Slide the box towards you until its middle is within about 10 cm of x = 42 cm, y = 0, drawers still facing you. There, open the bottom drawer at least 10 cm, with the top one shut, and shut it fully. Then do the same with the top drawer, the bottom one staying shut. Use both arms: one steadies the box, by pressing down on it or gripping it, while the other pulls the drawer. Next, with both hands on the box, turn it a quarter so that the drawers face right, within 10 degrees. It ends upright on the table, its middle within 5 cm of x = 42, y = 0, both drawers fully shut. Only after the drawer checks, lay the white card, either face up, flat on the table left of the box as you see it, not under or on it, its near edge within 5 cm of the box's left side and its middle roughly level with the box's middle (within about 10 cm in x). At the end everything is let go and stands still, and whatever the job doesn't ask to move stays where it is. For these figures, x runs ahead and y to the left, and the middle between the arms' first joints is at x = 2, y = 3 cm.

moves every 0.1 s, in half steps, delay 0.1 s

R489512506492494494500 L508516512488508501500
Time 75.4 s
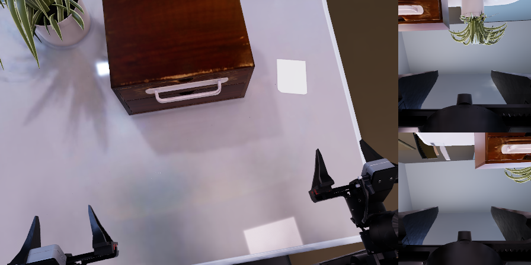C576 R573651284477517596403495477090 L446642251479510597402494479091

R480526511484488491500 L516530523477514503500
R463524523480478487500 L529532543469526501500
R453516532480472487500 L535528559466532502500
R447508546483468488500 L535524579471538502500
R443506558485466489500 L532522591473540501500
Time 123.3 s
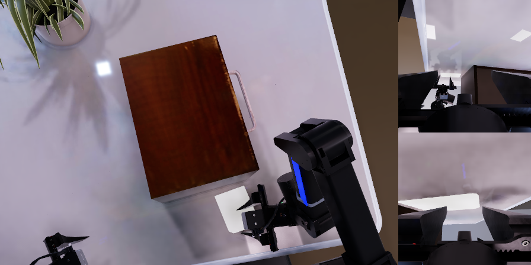C576 R532727244424563485516496401060 L442705225565566537452499588091

R480516482491508490500
R478518481491508490500
R474520480490508487500
R472522479490508487500
R470526478491508485500
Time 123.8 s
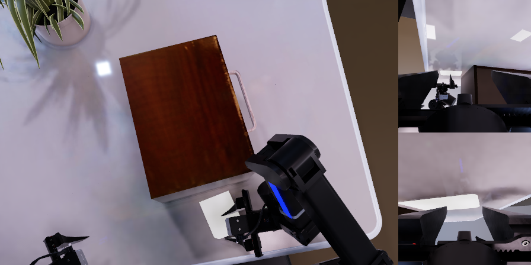C576 R521727240422561483518495402060 L442705225565566537452499588091

R470528478491508485500
R473530477491508485500
R477530479492508483500
R487532481493508482500
R496532485493506482500
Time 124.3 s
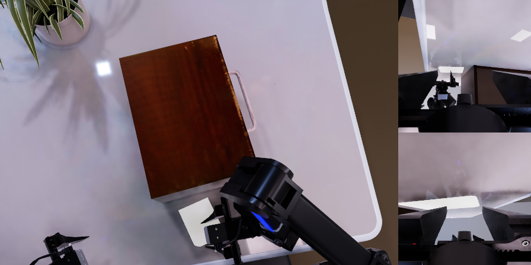C576 R507727234420557481520495402060 L442705225565566537452499588091

R513532490491508481500
R526532496492508479500
R530532496492508479500
R532532497492508479500
R532532497492508479500
R532532497492508479500
R532532497492508479500
R532532497492508479500
R526506501494508484500 L517502501501502498470
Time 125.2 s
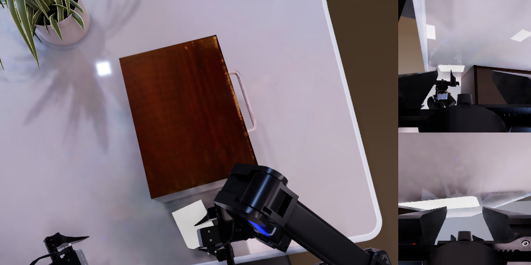C576 R504727233420557480521495402060 L442705225565566537452499588091

R520480504496508489500 L537504501502506496470
R520464509498506495500 L562508504502512496483
R516454514501504503500 L577512504504514495500
R544466520 L592514506504516495500
R567478521501502494500 L597518508507516494500
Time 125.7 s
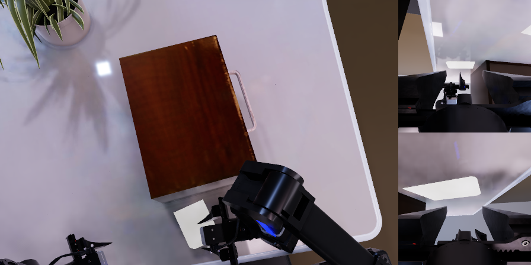C576 R507720235420558483518495402060 L456706224571563530460500592062

R597480528502502490500 L599522514504512495500
R618478531502500490500 L597524517503508497500
R631478530502500490500 L595528527502502501500
R633476522502498490500 L594528535499494502500
R633476516500496489500 L592528543499490502500
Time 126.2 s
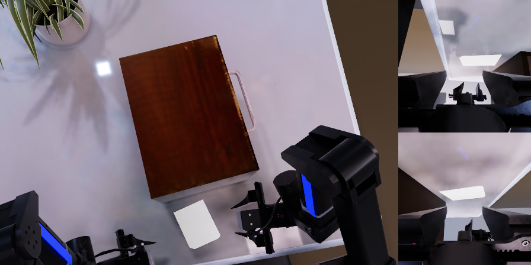C576 R531713246423563489513499401060 L482712224576561520473502596062

R635476507498494490500 L590528549501488503500
R627470504495496491500 L578522546503488503500
R615462503492498494500 L567516541502488501500
R596450521491518496500 L547510532502488501500
R584440537489538495500 L534506522500492500500
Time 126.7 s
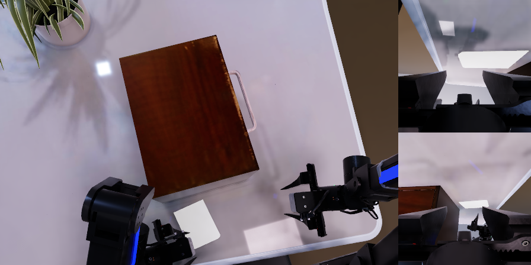C576 R562707258428570497508504400060 L502719230575563520471505595062

R570440544488546497500 L515502515502494501500
R562444547487546499500 L504498511
R543458530486536502500 L500496509
R529470519488528503500 L501496507
R511484500489516506500 L501494507
